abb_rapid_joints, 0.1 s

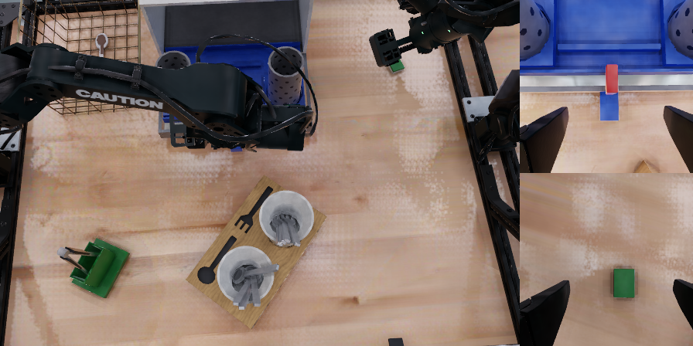R joints -38 63 32 -38 13 31, 170 -307 79, 40 14 -91, 31 -95 0, 79. L joints -6 132 116 -76 -25 -95, 12 14 105, 42 -3 -91, -4 -100 1, 71. Camera -312 -15 791, 33 -1 -94, -7 -100 -1
T_ROB_R: MoveAbsJ [-37.8,62.8,32.3,-37.9,12.7,30.6], vmax, fine, tool0;
T_ROB_R: g_MoveTo 79.5;
T_ROB_L: MoveAbsJ [-6.3,131.6,116.1,-76.1,-24.7,-94.8], vmax, fine, tool0;
T_ROB_L: g_MoveTo 71.3;

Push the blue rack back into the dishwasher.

T_ROB_R: MoveAbsJ [-39.2,65.4,29.0,-32.8,12.7,30.7], vmax, fine, tool0;
T_ROB_R: g_MoveTo 79.8;
T_ROB_L: MoveAbsJ [-5.8,132.5,114.9,-74.8,-24.0,-95.2], vmax, fine, tool0;
T_ROB_L: g_MoveTo 72.2;
